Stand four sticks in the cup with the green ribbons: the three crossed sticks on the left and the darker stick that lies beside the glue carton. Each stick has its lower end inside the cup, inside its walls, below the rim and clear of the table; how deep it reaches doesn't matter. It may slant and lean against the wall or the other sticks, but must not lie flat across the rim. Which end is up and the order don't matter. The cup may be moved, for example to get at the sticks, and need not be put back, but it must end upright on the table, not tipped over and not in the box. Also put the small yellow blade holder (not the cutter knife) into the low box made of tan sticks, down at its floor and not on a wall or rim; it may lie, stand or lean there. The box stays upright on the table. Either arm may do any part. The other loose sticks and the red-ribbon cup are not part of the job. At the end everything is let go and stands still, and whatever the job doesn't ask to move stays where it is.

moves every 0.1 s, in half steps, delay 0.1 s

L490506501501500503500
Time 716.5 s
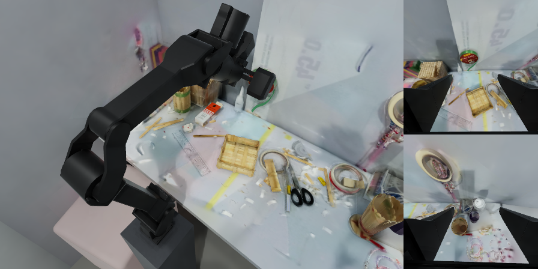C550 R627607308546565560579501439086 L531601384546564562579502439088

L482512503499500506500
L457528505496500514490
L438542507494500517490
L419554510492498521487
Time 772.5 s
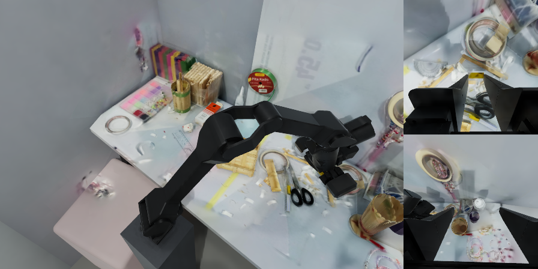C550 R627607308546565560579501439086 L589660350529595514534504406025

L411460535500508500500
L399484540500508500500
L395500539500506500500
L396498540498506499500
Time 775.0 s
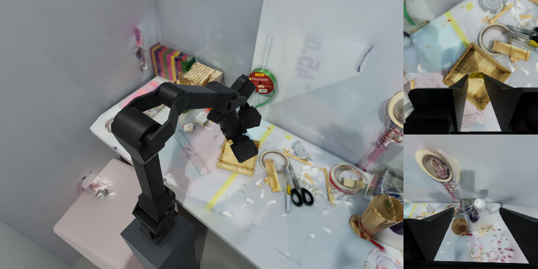C550 R627607308546565560579501439086 L533660373531594514535503406025

L504534493
L504542493
L501538494
L499530497
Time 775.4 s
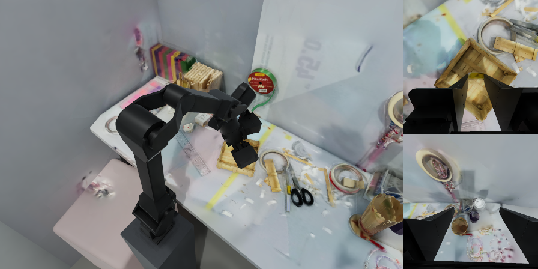C550 R627607308546565560579501439086 L534667371532594514534503406025

L501520498
L500516500
L498510499
L498506499
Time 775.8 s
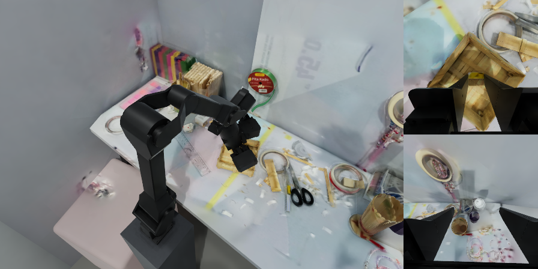C550 R627607308546565560579501439086 L534670371532594514535503406025

L498504499499500502516
L498502499499500502516
L500500500500500500512
hold
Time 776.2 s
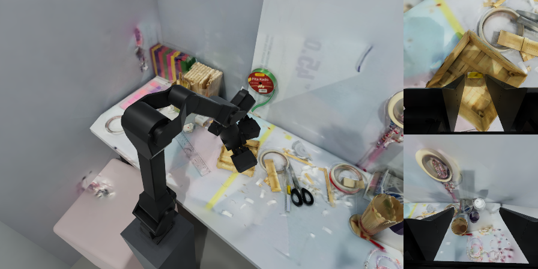C550 R627607308546565560579501439086 L534670371531594514535503406038

hold
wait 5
L500490500
L500478500
L497452498
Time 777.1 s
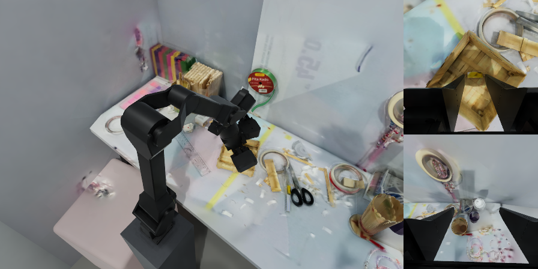C550 R627607308546565560579501439086 L534668371531594514535502406038

L494430499
L477418491
L462418486
L460434485
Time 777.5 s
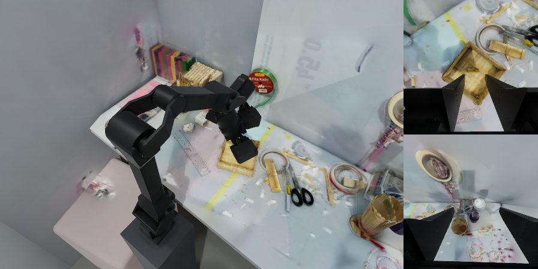C550 R627607308546565560579501439086 L530654370531594514535502406038

L468446488
L481464493
L489478496
L494490499
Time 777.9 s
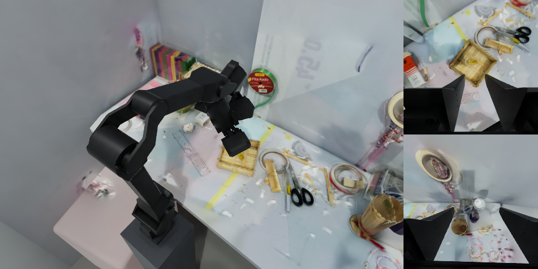C550 R627607308546565560579501439086 L525646368531594514535502406038

L498496499
hold
hold
hold
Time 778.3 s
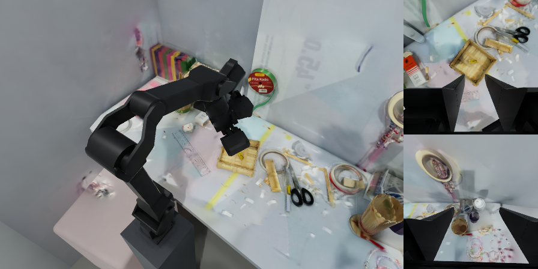C550 R627607308546565560579501439086 L525645368531594514535502406038

hold
hold
hold
hold
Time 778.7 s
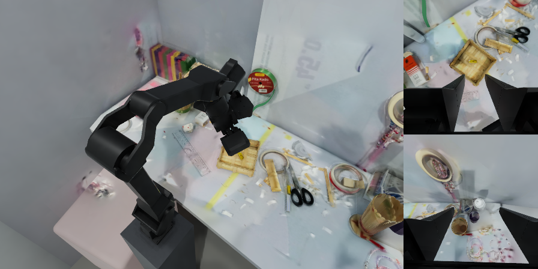C550 R627607308546565560579501439086 L525645368531594514535502406038

hold
hold
hold
hold
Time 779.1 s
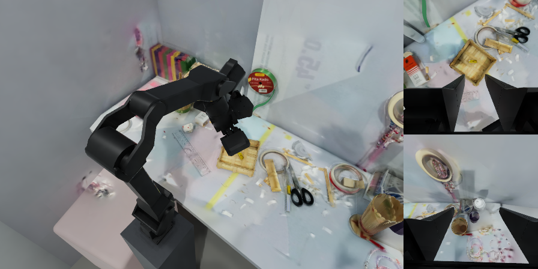C550 R627607308546565560579501439086 L525645368531594514535502406038

hold
hold
hold
hold
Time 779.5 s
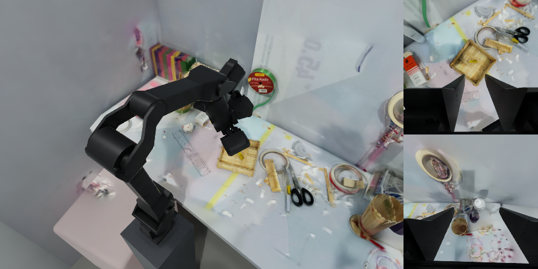C550 R627607308546565560579501439086 L525645368531594514535502406038

done
